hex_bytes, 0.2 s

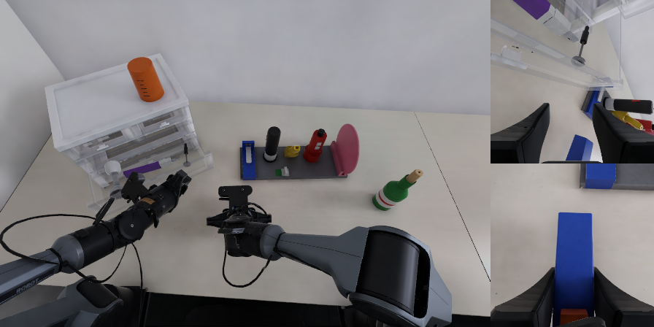R -14 655 236, -2 87 50, 100 0 4, 34. L -169 577 289, 27 62 73, 56 -72 41, 46. Camera 709, 1 85 53, 100 -1 0

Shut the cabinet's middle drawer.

80A8007F6800800800FFF7C578881884B8A9983894
